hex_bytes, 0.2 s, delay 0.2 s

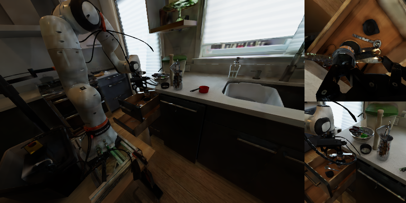R -172 401 884, -2 100 -1, -100 -3 -5, 73. Camera 384, -7 50 86, 99 13 0

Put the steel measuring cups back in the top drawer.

7E88058468008008009A3
